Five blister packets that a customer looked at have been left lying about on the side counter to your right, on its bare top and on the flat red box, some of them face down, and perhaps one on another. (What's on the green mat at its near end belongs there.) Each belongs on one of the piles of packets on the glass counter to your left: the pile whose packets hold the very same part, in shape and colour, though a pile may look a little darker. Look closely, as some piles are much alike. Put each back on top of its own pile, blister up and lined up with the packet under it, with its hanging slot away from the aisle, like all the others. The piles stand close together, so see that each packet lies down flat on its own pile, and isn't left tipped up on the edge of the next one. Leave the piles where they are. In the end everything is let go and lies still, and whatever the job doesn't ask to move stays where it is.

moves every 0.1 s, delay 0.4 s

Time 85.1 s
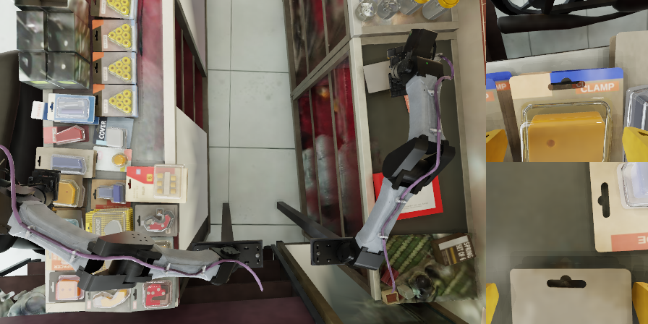C586 R642731326538589524518518403092 L384711234478597502510500599075

R499502498 L504462499503500507500
R499502498 L508445497503500509500
R499502498 L522428489503500511517
R499502498 L535419482502500511517
R499502498 L554421472499499509509
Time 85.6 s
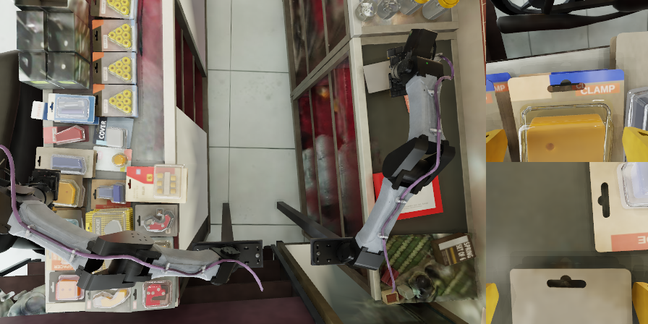C586 R642731326538589524518518403092 L384711234478597502510500599075

R499502498 L563427466497499508500
R499502498 L570436461497499508500
R499502498 L572441458497499509500
R499502498 L564451461499499510500
R499502498 L555458465500499511500
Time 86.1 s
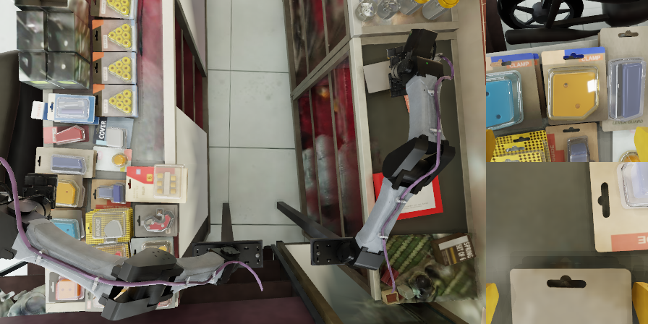C586 R642731326538589524518518403092 L394687229467594505510498599092

R499501499 L539474476500499508500
R499502499 L526486484499499505500
R499501499 L514497492
L510502495
L509501496
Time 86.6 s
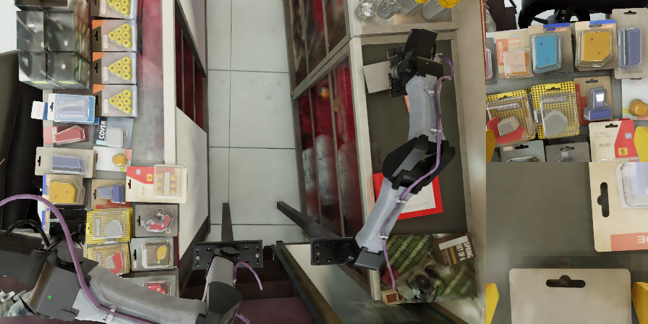C586 R642731326538590524518518403092 L417665214454589504508499600092

L508499497
L508499497
L508499497
L508499497
L508499497
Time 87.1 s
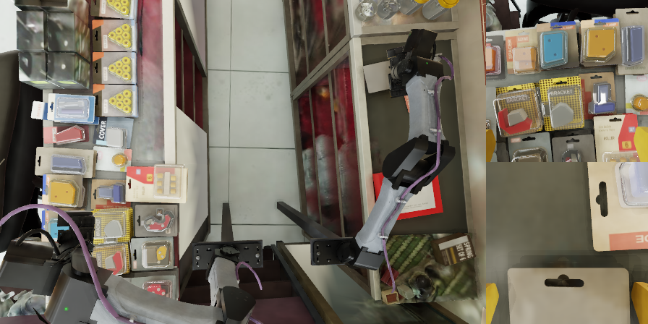C586 R642731326538590523518518403092 L420663212453588504508500600092

L508499497
L506497498
L504496499
L501498500
hold
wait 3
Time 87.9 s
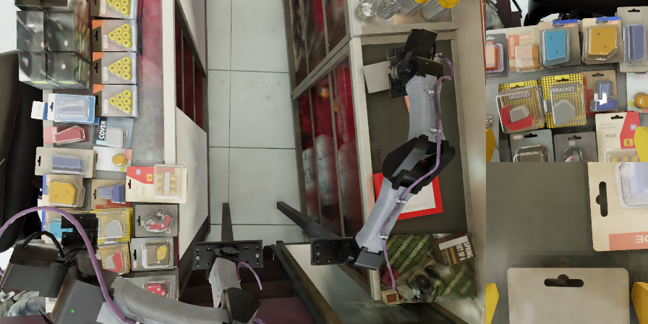C586 R642731326538590523519517403092 L422663211452588503508501600092

R500500501500499500500
R500501502499498499500
R500502503499496499500
R501502504499496499500
R501500505500496499500
R501499507500496498500
R501500506500496498500
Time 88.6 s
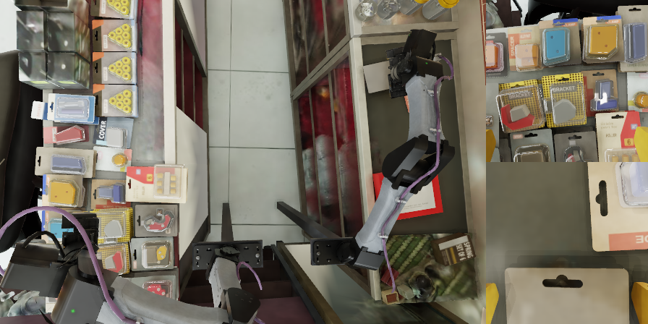C586 R642732326537590523520516403092 L422663211452588503508501600092

R501502506500497499500
R501503505
R501503505
R501504504
R501501503
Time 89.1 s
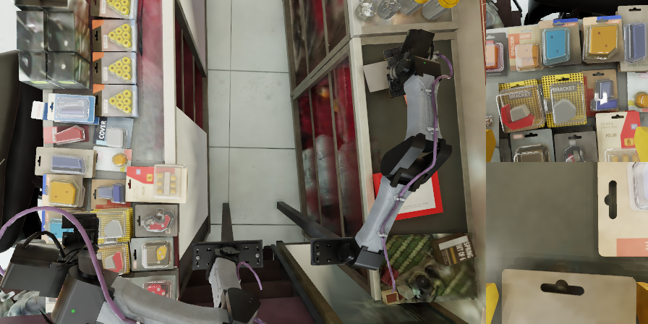C586 R642734327537590523524514404092 L422663211452588503508501600092

R501500504
R501500503
R501500503
R501500503
R501500503
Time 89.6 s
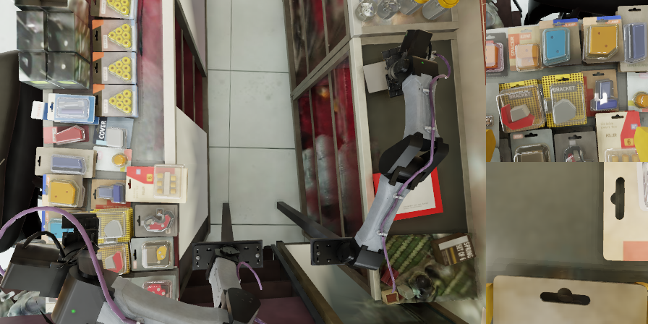C586 R642736328537590523526513404092 L422663211452588503508501600092

R500500503
R500500503
R501500503
R501500503
R500500503
R500500503
R501500503
R501500503
R501500503
R501500503
R501500503
R500500503
R501500503
R500500503
R501500503
R501500503
R500500503
R501500503
R501500503
R500500503
R501500503
R501500503501499500486
R501500503501499500486
R500500503501500500489
R500500503501500500489
R501500503501500500489
R501486506504500499490
R502471509506500499490
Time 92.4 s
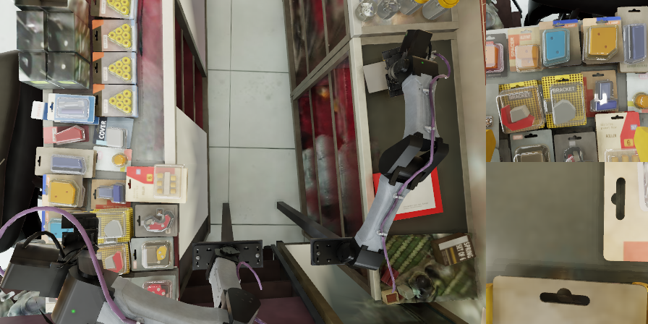C586 R642736328537590523526513404090 L422663211452588503508501600092

R501467507506500499490
R501463505506500499490
R501458505507500499490
R501453504507500499490
R501452504508500498490
R501453506508500498490
R501458506508500498490
R501462508507500499490
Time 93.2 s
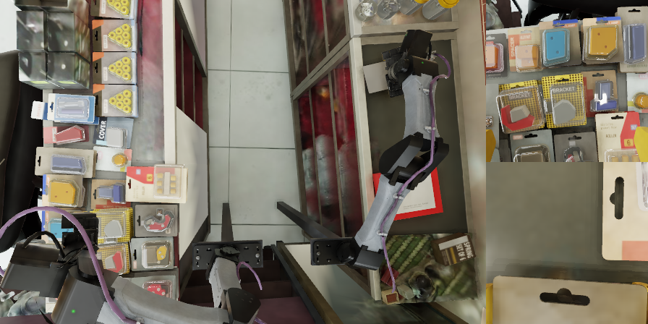C586 R642735327537590522526513404090 L422663211452588503508501600092

R501465507507500499490
R502465508507500499490
R502465509508500498490
R502465509508500498490
R502465509508500499490
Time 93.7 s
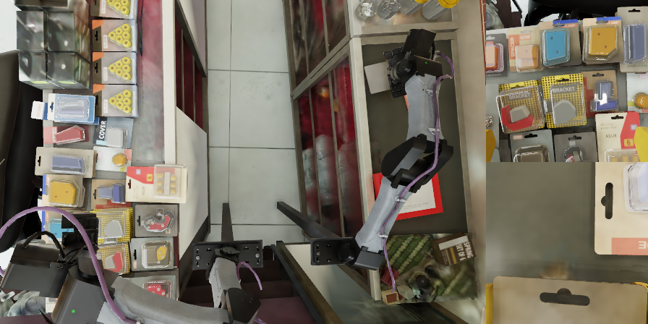C586 R642732326537590522526513404090 L422663211452588503508501600092

R501465508507500499490
R501464508507500499490
R502464508507500499490
R502464509508500499490
R502464510508500498490
R502464510508500498490
R502464509508500499490
R502464509508500499490
R502464508507500499490
R502464508507500499490
R502464509508500499490
R502464510508500499490
R502464509508500499490
R502464509508500499490
R502464509508500499490
R501464508508500499490
R502465508507500499490
R501464508507500499490
R502464509508500499490
R502464510508500499490
R502461510509500498490 L503503502502499498500
R502459509509500498490 L505506505504499497500
R499451509509500499490 L516517516513495489500
R496443509511500500490 L526528526521491482500
R480438506511498504490 L544535542531485470490
R464437502510496509490 L558540555537481461490
R438446496507494517490 L573534565539479452494
R418458490503492524490 L582529569540477446500
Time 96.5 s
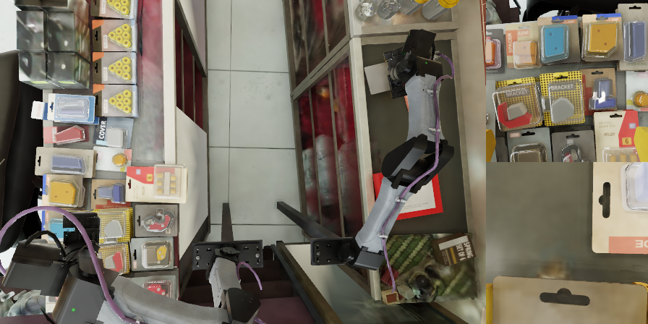C586 R642731326537590522527513404090 L423665212455589505505497600092

R405469481499492529490 L588517568536476441500
R401475474497493532490 L591508566533476437500
R402475468495495534490 L592495560528478434500
R404471466494497534490 L593487555524480431500
R405466465494498535490 L590482547517483429500
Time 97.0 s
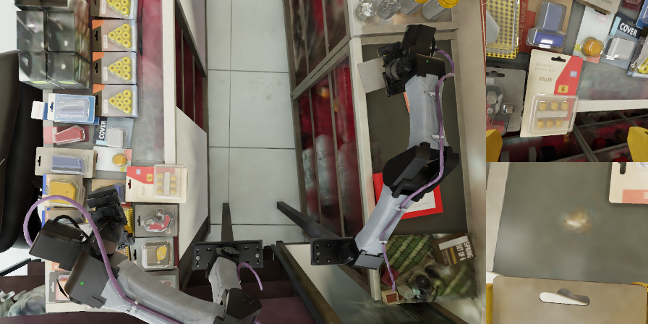C586 R626721325524593527532519407090 L443678230491593536476463590083

R405464461492499535490 L588479540513487428500
R405463456489500536490 L576478530508491434500
R406461453487500536490 L565477521505493440500
R408459449484501536490 L544477513503495454500
R410456445482501536490 L528478508502497466500
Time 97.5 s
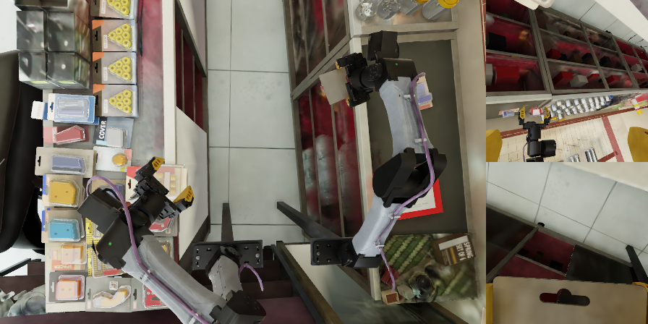C586 R591721314488598516534519408090 L476682249543568560433479571083

R413452441478501536490 L515481505502498477500
R415449437476501535490 L511485503502499483500
R419446434472502535490 L509489501501499486500
R422444430468502534490 L509491500500500488500
R427441428464501532490 L508491500500500489500
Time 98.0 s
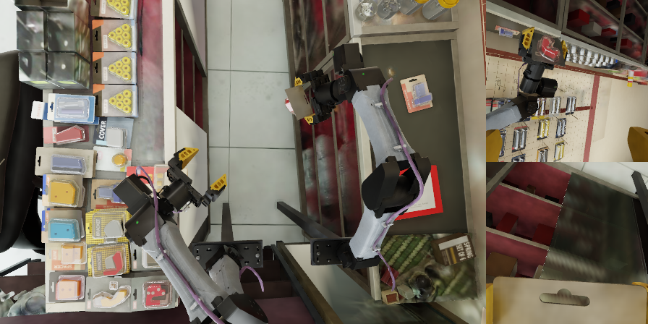C586 R557718298454589497532514406090 L494679255567538564427514567083

R431438427461501531490 L508491500500500489500
R443439433462501527490 L508491500500500489500
R454440439463501523490 L508492499500500489500
R469445459471503518490 L509492499500500489500
R481450473477503514490 L509492499500500489500
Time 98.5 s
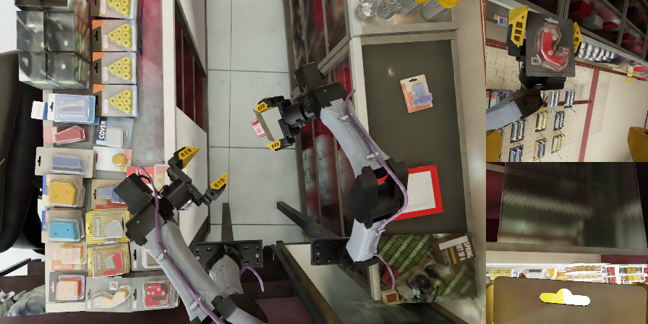C586 R527711275429563470534494406090 L495678255567534565427517566083

R491456485484504511490 L509492499500500490500
R495460490489504509490 L508491499500501490500
R497464493491503508490 L509491499500501490500
R498466493493503507490 L509491499500501490500
R498466494494502507490 L508491499500501490500
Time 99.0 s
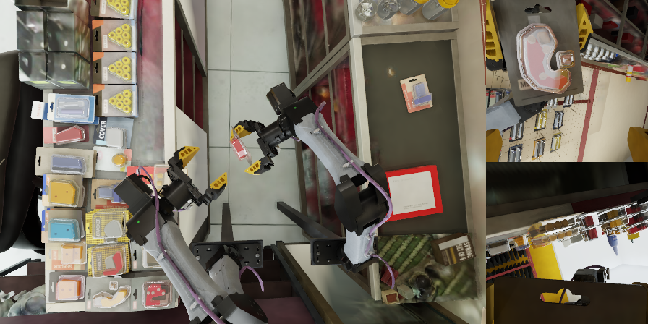C586 R512705258421539453539472412090 L495678255567534566427517566083

R498467494495502507490 L508491499500501490500
R498467494495502507490 L508491499499501490500
R498467494495502507490 L508491499499501490500
R498467494495502507490 L508491499500501490500
R498467494495502507490 L508491499500501490500
R498467494495502507490 L508491499499501490500
R498467494495502507490 L508491499499501490500
R498470495495502507490 L508491499500501490500
R498477495495502505490 L508491499500501490500
R499488497496501503490 L508491499499501490500
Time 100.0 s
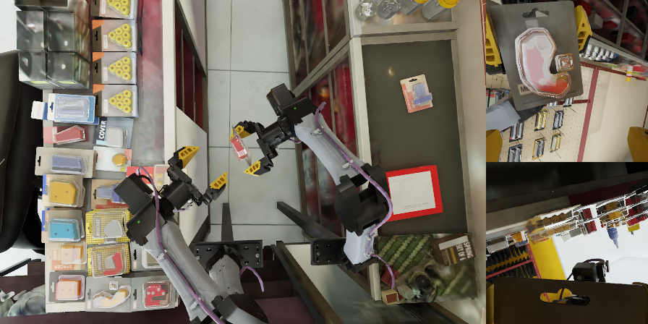C586 R512703258420535452538468413090 L495678255567534566427517566083

R499496497496501502490 L508491499499501490500
R499498498497501501490 L508491499500501490500
R499498498497501501490 L508491499499501490500
R499497499 L508491499499501490500
R499497500 L508491499500501490500
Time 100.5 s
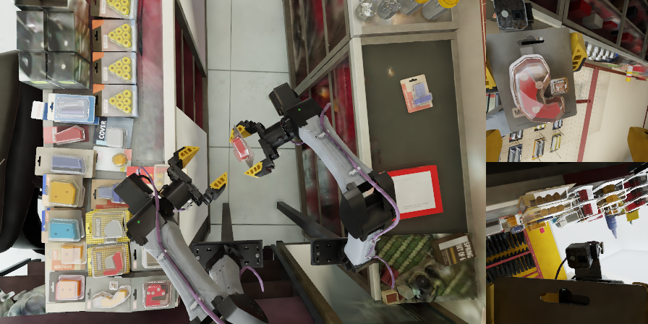C586 R511695257417530453538469413090 L495678255567534566427517566083

R498496500 L508491499500501490500
R499496500 L508491499499501490500
R499496500 L508491499499501490500
R498496500 L508491499499501490500
R498496500 L508491499500501490500
R498496500 L506496501499501494500
R498496500 L504502502498502499500
R499496500 L512504506495506497500
R498496500 L520506510493509494500
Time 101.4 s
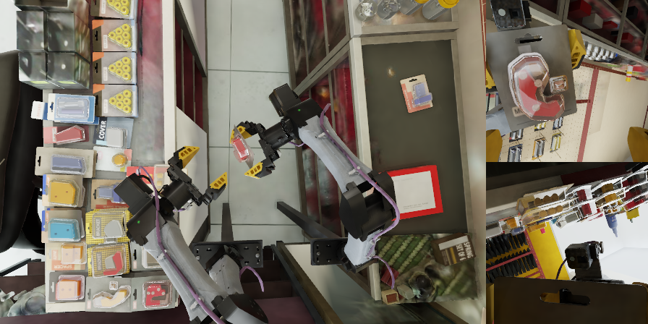C586 R512696256417530452538466414090 L495678255567534566427517566083

R499497500 L527506513491511492500
R499497500 L528507514489511490500
R499497500 L524505513490510491500
R499498500 L521504513491509492500
R499497500 L516502511493507494500
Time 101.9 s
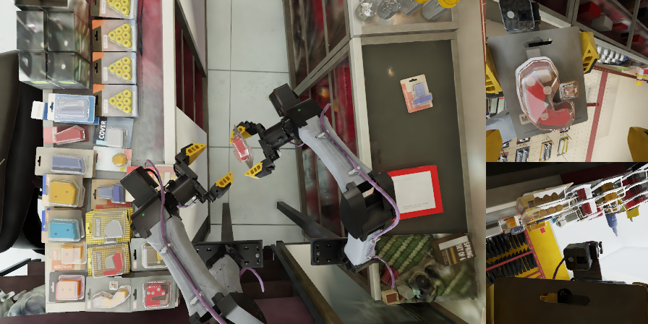C586 R512695256417529452538466414090 L500679257573535559433519571083

R499498500 L513501509494506495500
R499498500 L508501507495503496500
R499498500 L505501505495501496500
R499498500 L503501503495500496460
R499498500 L502501502495500496460
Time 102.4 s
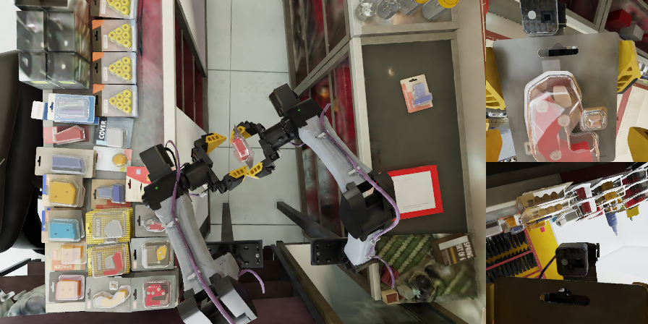C586 R511695256417529452538466414090 L509682260582535546444527578083

L501500502496500496465
L500501503496500496481
L500501503496500496481
L500501503496500497481
L500500503496500497490
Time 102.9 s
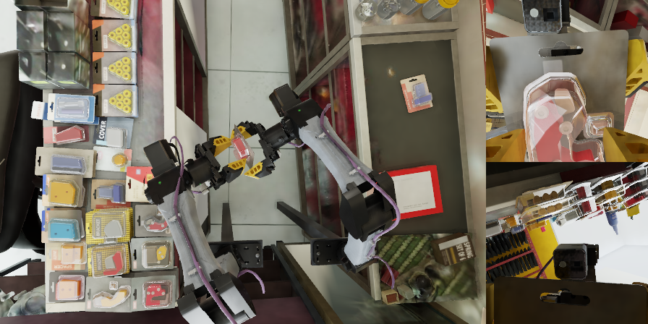C586 R512695256417529452537465414090 L511682261583535543447529580048

R499498500 L500500503497500496490
R499498500 L500500503497500496490
L500500503497500496490
L500500503496500496490
R499498500 L500500503496500496490
